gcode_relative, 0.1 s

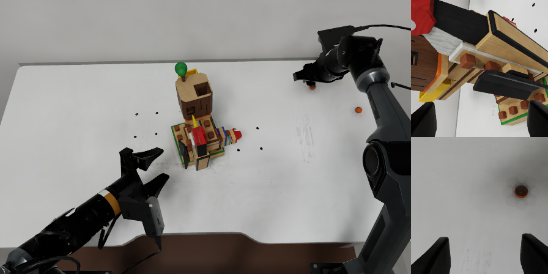R 514 -296 160, 42 7 -90, 19 -98 2, 47. L 245 107 211, 69 -61 -38, -54 -8 -84, 65. Camera -1 4 850, 44 0 -90, -2 -100 -1

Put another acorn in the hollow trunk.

T1 G91 G1 X5.2 Y-9.1 Z-10.5 A0.0 B0.2 C-0.3 S47.5
T2 G91 G1 X0.0 Y0.0 Z0.0 A0.0 B0.0 C0.0 S64.8
